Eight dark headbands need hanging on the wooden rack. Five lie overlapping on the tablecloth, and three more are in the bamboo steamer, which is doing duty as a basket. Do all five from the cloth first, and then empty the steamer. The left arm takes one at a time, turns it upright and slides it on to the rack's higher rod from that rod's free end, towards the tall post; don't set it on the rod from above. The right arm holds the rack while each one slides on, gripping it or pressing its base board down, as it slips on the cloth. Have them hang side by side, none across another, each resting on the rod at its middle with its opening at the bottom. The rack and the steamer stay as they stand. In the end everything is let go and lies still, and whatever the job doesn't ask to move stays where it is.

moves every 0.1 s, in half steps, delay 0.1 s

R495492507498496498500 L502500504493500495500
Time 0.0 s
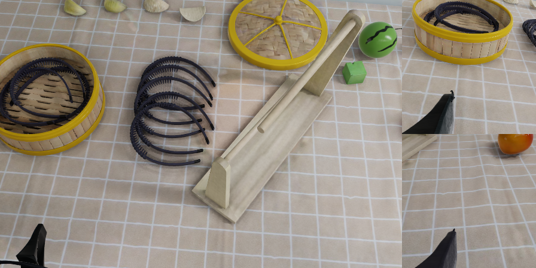C560 R582660283514540591599498485100 L429657302506532594599488497100

R492484513494492497500 L507500509487500490500
R486468530489486493493 L514498518477498481500
R480448547487480494493 L520490528473496475500
R476436563487476492491 L522488534471494473500
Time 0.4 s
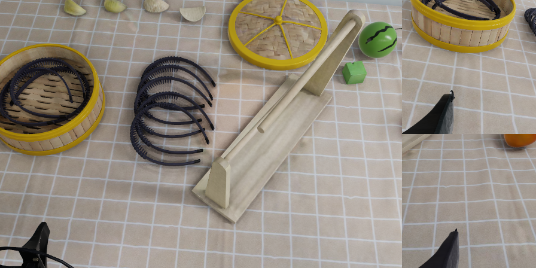C560 R580659285511547588599496489095 L430659304507542591598483500100

R475436574487474492494 L527488537470492471500
R481450559491480493500 L522490530477492477500
R482456563493480495493 L524492529479492480500
R480458569492478497493 L526494531477490481500
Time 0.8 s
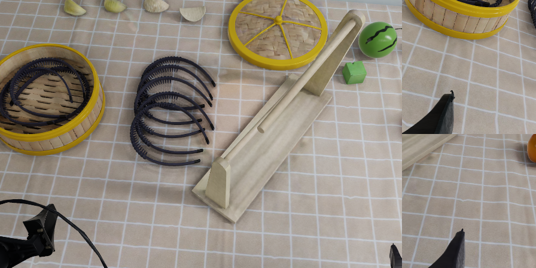C560 R577651295503554584600492502087 L433658308510555583595470508100

R484458570492478497500 L526494531478490483500
R485458576492478497493 L524496531476488487500
R483464577490476497494 L524502531474486487500
R484468581488476497500 L524504533474486489500
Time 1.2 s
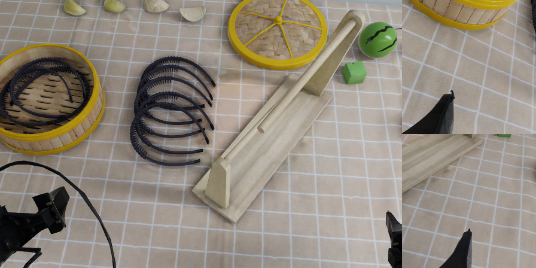C560 R574645306493559581598491515078 L438658313512565575591462518100

R484470583488474497493 L526504533474484489500
R484472585490474499493 L530504535472484489500
R486474584490474499500 L530504535473484491500
R488476584492472501493 L532504534473484493487
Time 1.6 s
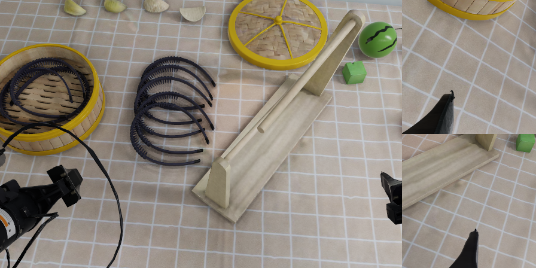C560 R572640320483565574595491529071 L442659318510575566586460532100

R490476584492472503494 L536506532473482493487
R490478584495472505500 L536508532473480493494
R490480584495470505494 L538510532473480495476
R490482586497470504494 L542510533471478495476
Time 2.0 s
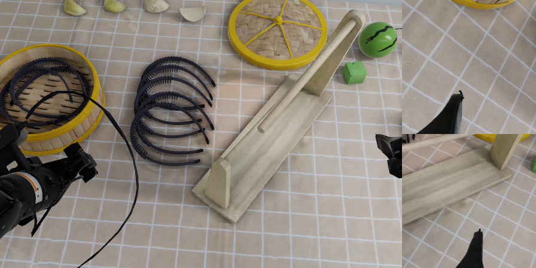C560 R571637334471568568590494544064 L448660324507584554581463546082

R493484577497472504500 L540510529473480497488
R493486577499470506494 L544512531471476497476
R494486579499470506494 L550514532469474498477
R494488565501474506500 L543512525473478497489
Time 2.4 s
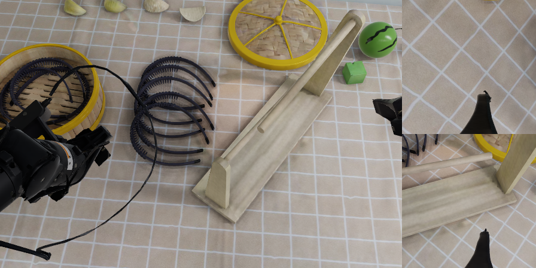C560 R570635348459568561582497558056 L454661330502591542574470560048

R494490565501474506495 L550514526472474499479
R496490569503472506495 L554516530470472500479
R496490553503478506500 L543512523476478501490
R497494543503480506500 L540512517476480501500
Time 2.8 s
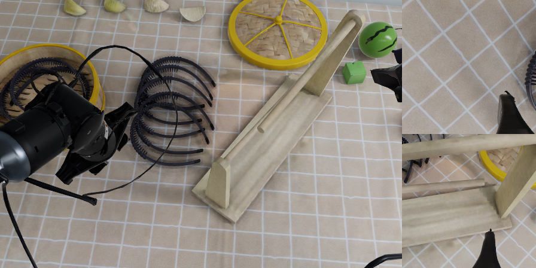C560 R570634360450566555573498568050 L462663336498596529565480573023

R496494537503482506500 L538512515478480503500
R498492536502484504500 L540512515478480503500
R499494524502488504500 L529510507482484502500
R498494518502490504495 L525508505484488502500
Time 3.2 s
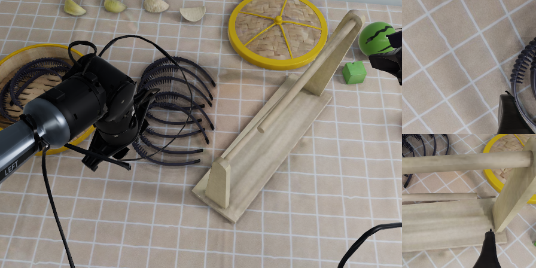C560 R570633367444565552567499574050 L469665341494598519557488581023

R498496516502492504495 L523508503486490502500
R498496516502492504500 L523506503488490501500
R500496514502492502500 L520506502488490501500
R499496512502494502500 L518506500490492501500
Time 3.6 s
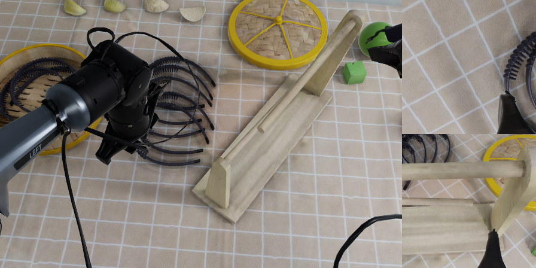C560 R570633370441564550564499577046 L472666343493599513552493585023

R499494510502494502500 L516506500490492501500
R501496510502494502500 L518506500490492501500
R499496508500494504500 L516504498492494499500
R500498504 L511504495494496499500
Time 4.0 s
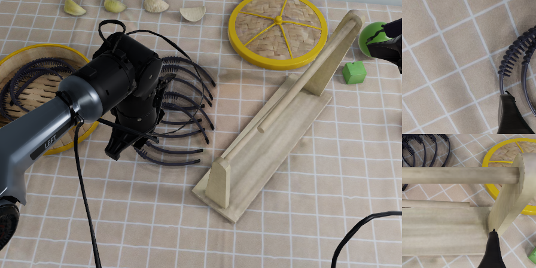C560 R570633372440563549562498578046 L474666344492599509549496587023

L507502493
R500496502 L505502493
R500496502 L505502495
R500496500 L503502496
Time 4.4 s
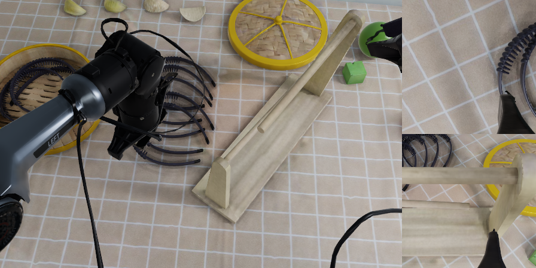C560 R570633372439563548561499579046 L475667344492599508548497588023

L503502496
L503500496
hold
hold
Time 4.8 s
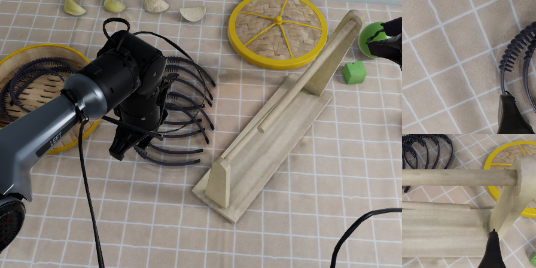C560 R570633372438562548561499579046 L475667344492599507547498588023

hold
hold
R491506509502500498493 L498530502
R482514516502500500493 L496558502498500502500
R473520524502500500491 L494578503
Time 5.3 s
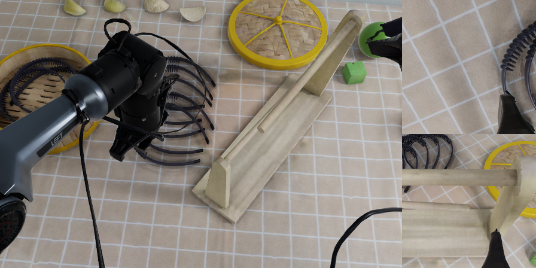C560 R570633372438562548561499579041 L475668343492599506547499588023

R463522529502500500494 L495582507
R461520531504500500492 L493566507
R461518529504502500494 L493552507
R471514524504502500495 L495538507
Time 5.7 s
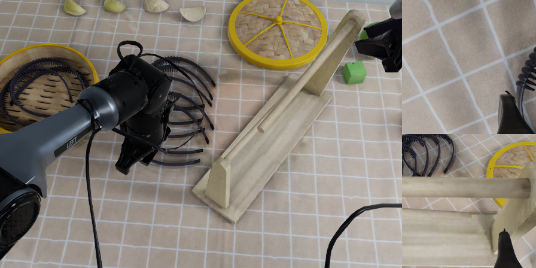C560 R565638375437562547560499580031 L475680343491600504548501588023

R476508521 L495530507
R486504514 L493522505
R491500511 L490518503
R493498507 L490512503
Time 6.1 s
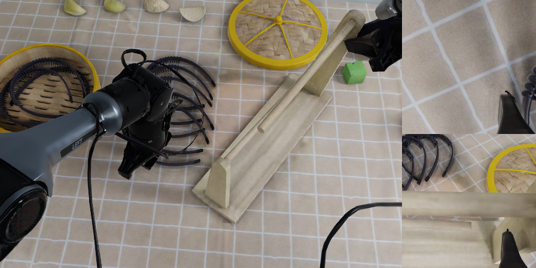C560 R562640377437562547559499580027 L476684343491600504548500588023

R493498507 L490512503
R495498507 L490510503
R493498505 L490508503
R495498505502502500481 L490508503500500500478
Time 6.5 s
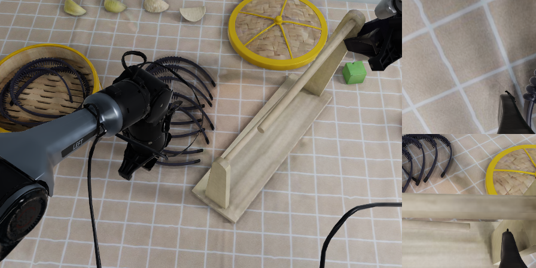C560 R562640378438562548560498580027 L476685343492600505548500588023

R496498502502500500481 L490506503500500500478
R498500500500500500492 L492504503500500500492
L496504500
L496504499
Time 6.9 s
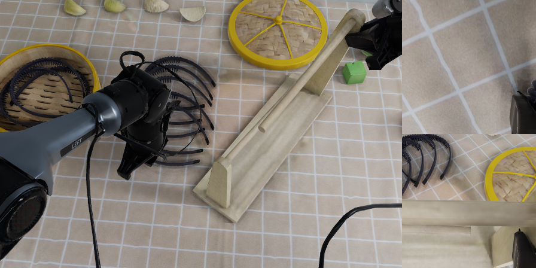C560 R561639378438562548560498580011 L475685344492600505547500588006

L496502499
L498488498
L498474498
L498460498
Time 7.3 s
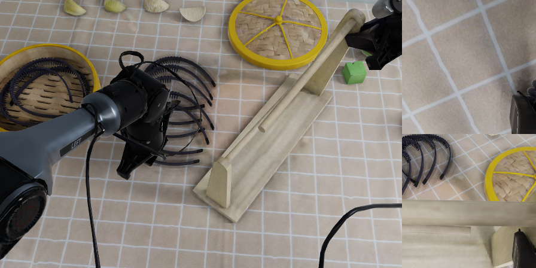C560 R561639378438562548560498580011 L475686344492600505548499588006

L500444500
L504426500
L506420497506502497496
L503428496506502497496
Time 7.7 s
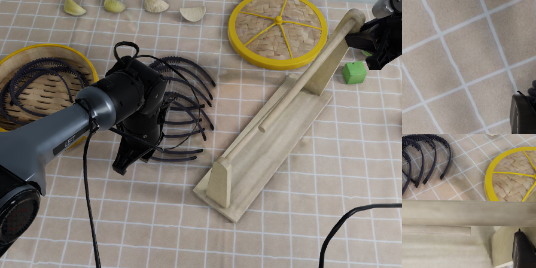C560 R561639378438562548560498580011 L474681343491600504547501588006

L503436496
L503444496
L504450498
L506456497
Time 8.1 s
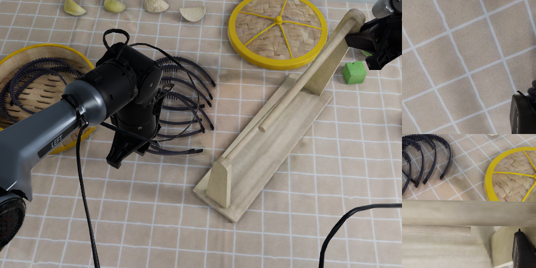C560 R561639378438562548560498580011 L473672342491599505547500588006

L506460497
L506462497
L506462497
L506462499504502498496
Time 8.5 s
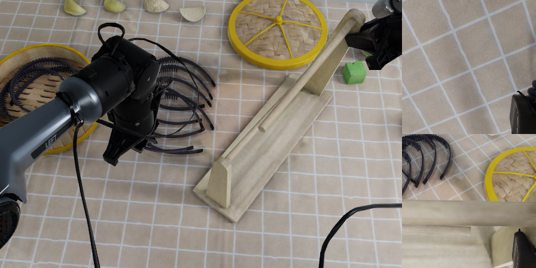C560 R561639378438562548560498580011 L472668342491599504547500589006

L506464499503502496496
L506470499503502496496
L508476499
L508480501
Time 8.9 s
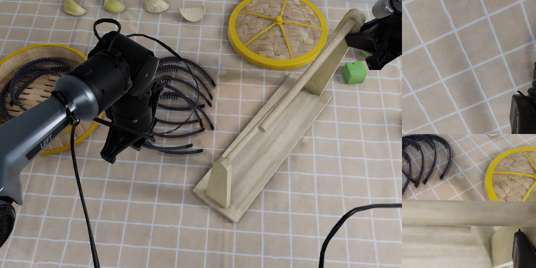C560 R561639378438562548560498580011 L472666342491599505547500588006

L510482501
L510482499
L510482501
L506484501
L504490500
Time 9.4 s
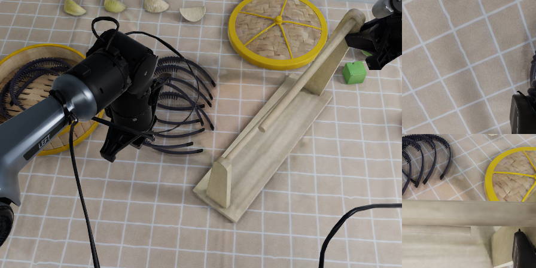C560 R561639378438562548560498580011 L472664342492599506547499588006

L504494500
hold
hold
hold
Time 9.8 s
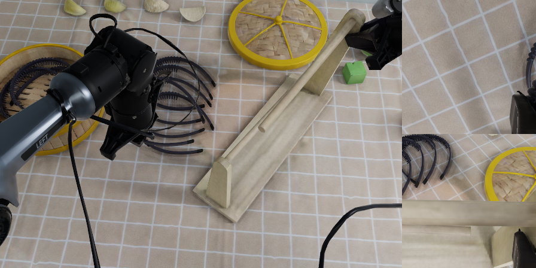C560 R561639378438562548560498580011 L473663342493600506547498588006

hold
L506496501508510497496
L513490504513520494496
L521482507521530491496
L526480513527536491496
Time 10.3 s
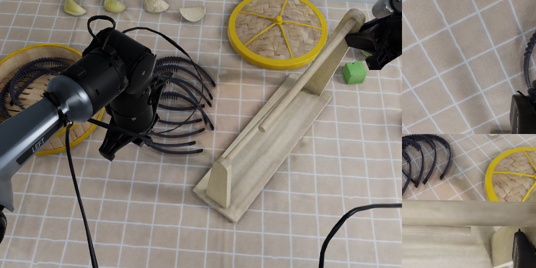C560 R561639378438562548560498580011 L474662342495599510553494585006

L526478513531538490496
L526478515531538490496
L524476517533538490496
L525476519533540492496
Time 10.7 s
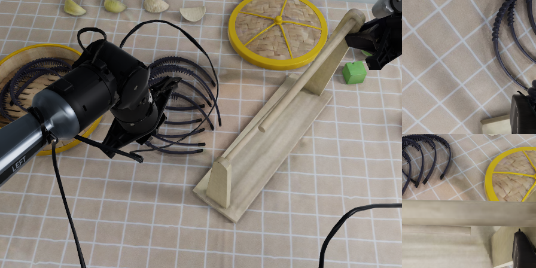C560 R561639378438562548560498580011 L478658343505597525567478571006

L525476519535540492496
L527476521535538494496
L527476521537536493496
L527476523538536495496
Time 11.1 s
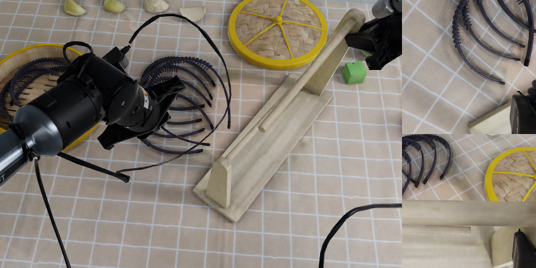C560 R561639378438562548560498580011 L482654346517590539579464549006

L525476523540536497496
L523474523540536497496
L521470522540534499496
L518468518540532501496
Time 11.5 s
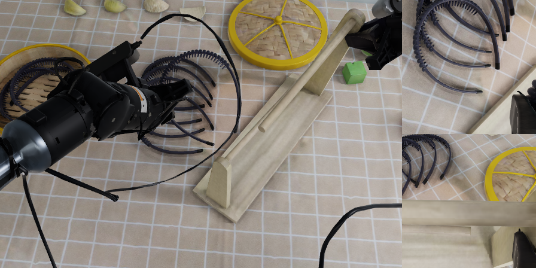C560 R561639378438562548560498580011 L486650349528581552586455524006

L512464513543530503496
L507460505543532505496
L501458496543532507496
L499454488543530507496
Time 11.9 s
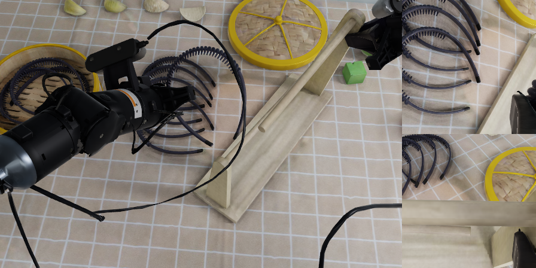C560 R561639378438562548560498580011 L487645350537569562589455498006

L498456480543528507496
L497456476543528507496
L503458477543526507496
L509458477545524507496
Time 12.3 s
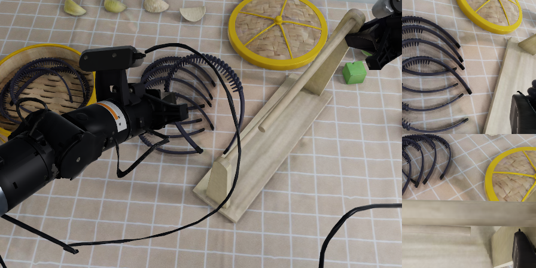C560 R561639378438562548560498580011 L487638347545556569588462473006

L516460482547522506496
L522460483549520506496
L525460487551518508496
L527460487551516508496
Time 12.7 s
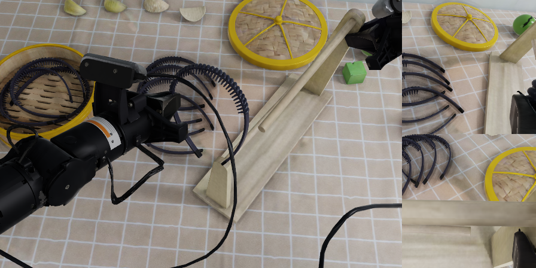C560 R561639378438562548560498580011 L490633343553541574585474454006

L527464489551512506496
L525466489551508504496
L525482493545506505496
L524496497541502505496
